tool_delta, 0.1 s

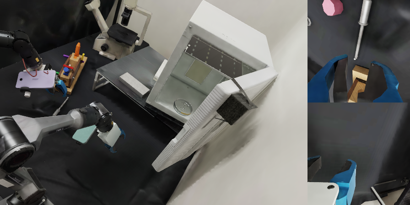R 138 773 521, 36 86 36, 28 -47 83, 52. L -174 795 739, 39 91 16, -92 40 0, 35. Camera 867, 26 66 71, 93 -37 0

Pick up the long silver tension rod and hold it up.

R500500500500500500501 L500496502496495515499
